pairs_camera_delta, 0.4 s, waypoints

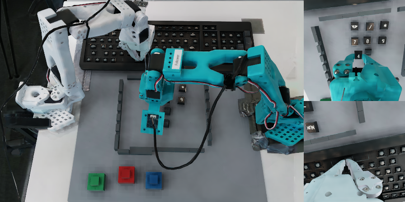R -45 -111 666, 1 42 91, -97 -20 11, 0. L 2 1 596, 2 40 92, 99 12 -7, 14. Camera 582, -1 -42 -91

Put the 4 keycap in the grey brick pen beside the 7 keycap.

R: rotation rx=+0.0 ry=+0.0 rz=+0.1 | L: position x=-4 y=+12 z=+12 rotation rx=+0.1 ry=-0.9 rz=+0.3 grip=-14
